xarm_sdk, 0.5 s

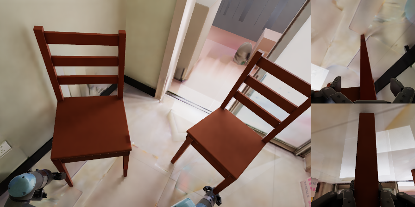R 365 -636 175, 53 -67 -52, 78 63 -2, 36. L 379 353 409, 47 -2 -88, 1 100 -2, 88. Camera -10 8 1447, 66 -15 -74, -5 -99 16
right.set_servo_cartesian([365.5, -636.3, 175.5, -178.3, 58.4, 130.6])
right.set_gripper_position(345)
left.set_servo_cartesian([378.6, 353.5, 409.2, -178.8, 28.2, 179.9])
left.set_gripper_position(849)

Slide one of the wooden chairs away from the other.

right.set_servo_cartesian([362.1, -662.5, 176.3, -178.3, 58.3, 133.4])
right.set_gripper_position(0)
left.set_gripper_position(850)
